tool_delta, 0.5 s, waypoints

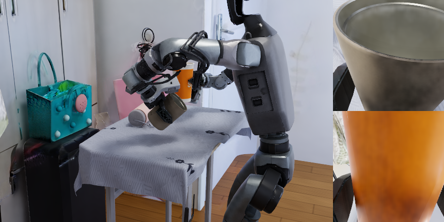R 56 270 1396, -62 -16 -77, 78 -2 -62, 71. L 5 342 1198, 51 74 44, 22 39 -90, 74. Camera 431, 0 27 96, 100 -1 0

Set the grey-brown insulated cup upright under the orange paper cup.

R500500500500500500498 L506478511525520465498
